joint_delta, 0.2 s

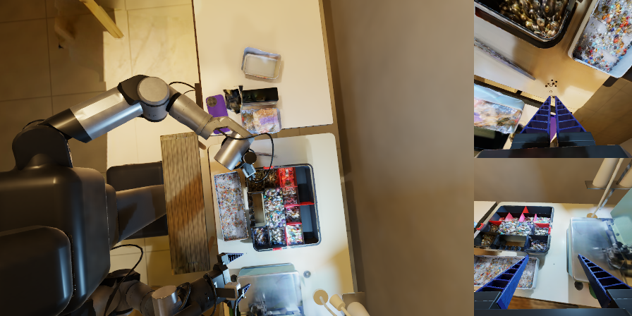R joints -10 -7 -8 -137 -14 86 -93, 438 -231 162, 80 10 -59, 11 -99 -1, 103. L joints -67 43 -57 -71 70 85 112, 440 191 37, -1 0 -100, -89 -45 1, 11. Camera 446 110 1039, 0 5 -100, 99 -10 0

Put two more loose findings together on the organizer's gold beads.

L479522516465517532488498
